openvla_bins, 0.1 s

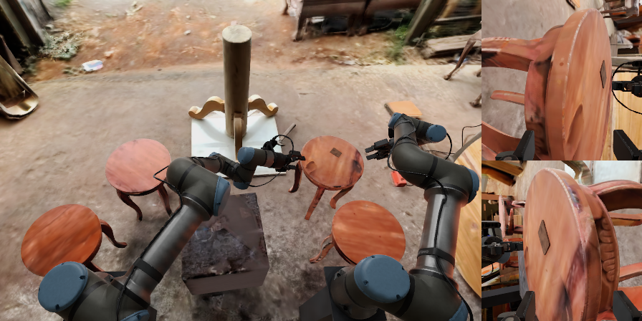R 619 -29 1453, -91 31 28, 41 46 79, 72. L 280 12 1416, 86 10 49, 46 -56 -69, 73. Camera 1646, 3 -55 -83

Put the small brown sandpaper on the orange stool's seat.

128 128 128 128 128 128 210 128 127 127 128 128 128 211
